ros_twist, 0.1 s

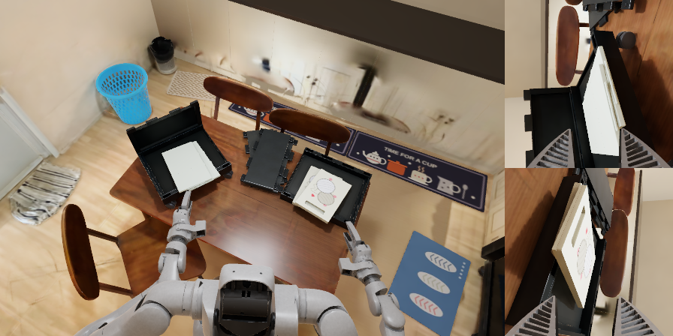R 375 -413 170, 93 16 -34, 33 6 94, 59. L 454 273 215, 93 5 -37, -37 -2 -93, 47. Camera -142 -9 1416, 54 1 -84, 6 -100 2

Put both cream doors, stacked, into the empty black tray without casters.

right_twist: {linear: {x: 0.003, y: 0.005, z: 0.004}, angular: {x: 0.00, y: 0.00, z: 0.00}}
right_gripper: {position: 0.060}
left_twist: {linear: {x: 0.000, y: 0.000, z: 0.000}, angular: {x: 0.00, y: 0.00, z: 0.00}}
left_gripper: {position: 0.048}
